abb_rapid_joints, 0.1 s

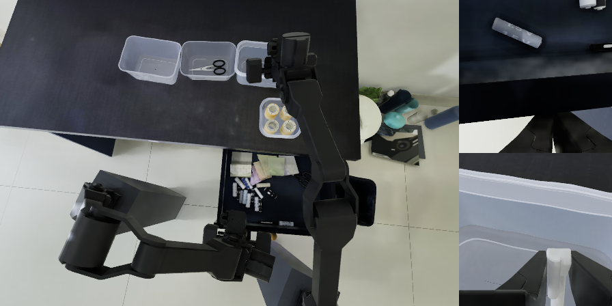R joints 32 148 128 -19 0 0, 579 47 75, 66 41 -63, 52 -85 0, 10. L joints -83 124 71 -29 -11 -101, 84 -81 -62, 21 -12 -97, 32 -93 18, 0. Camera 148 -13 675, 20 10 -98, 44 -90 0
T_ROB_R: MoveAbsJ [31.9,148.0,127.6,-18.9,0.1,0.0], vmax, fine, tool0;
T_ROB_R: g_MoveTo 9.8;
T_ROB_L: MoveAbsJ [-82.7,124.4,71.2,-28.7,-11.1,-101.4], vmax, fine, tool0;
T_ROB_L: g_MoveTo 0.0;

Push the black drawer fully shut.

T_ROB_R: MoveAbsJ [31.9,149.6,129.2,-19.8,0.1,0.0], vmax, fine, tool0;
T_ROB_R: g_MoveTo 0.0;
T_ROB_L: MoveAbsJ [-76.8,123.5,68.3,-25.8,-15.1,-95.8], vmax, fine, tool0;
